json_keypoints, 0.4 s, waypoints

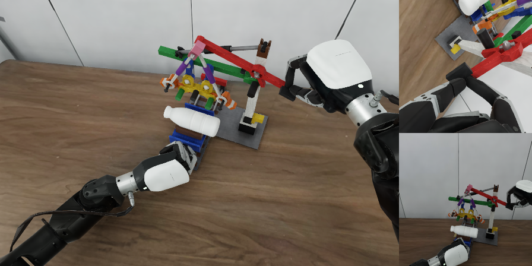R 563 -183 250, 33 24 -91, 71 57 41, 0, tips -5 147 172, -3 166 168, -12 129 110, -34 125 105, -51 127 109. L 504 44 56, 92 -3 -39, -3 -100 -1, 0, tips 48 147 165, 44 167 159, 41 132 105, 62 128 97, 78 128 96. Camera 170 -50 759, 46 6 -88, 12 -99 -1
{"right": {"points": [523.5, -212.2, 359.9, 556.3, -189.1, 246.4, 570.6, -177.8, 254.6], "thumb": [-5.1, 147.1, 172.2], "index": [-3.1, 165.7, 167.6], "middle": [-12.2, 129.0, 110.3], "ring": [-34.1, 125.1, 105.0], "little": [-50.8, 126.9, 108.9]}, "left": {"points": [393.9, 46.9, 102.4, 504.1, 33.7, 55.7, 504.8, 53.7, 56.0], "thumb": [47.9, 147.5, 165.1], "index": [44.2, 166.9, 159.1], "middle": [40.7, 131.8, 105.3], "ring": [62.2, 128.3, 97.1], "little": [77.8, 127.9, 95.8]}}

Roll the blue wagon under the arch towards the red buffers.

{"right": {"points": [523.3, -212.3, 359.9, 556.4, -189.1, 246.5, 570.7, -177.8, 254.7], "thumb": [-5.2, 146.8, 172.4], "index": [-3.0, 165.3, 167.4]}, "left": {"points": [406.4, 44.1, 102.5, 516.8, 30.2, 56.5, 517.6, 50.2, 56.7], "thumb": [47.9, 147.3, 165.2], "index": [44.1, 166.7, 159.0]}}
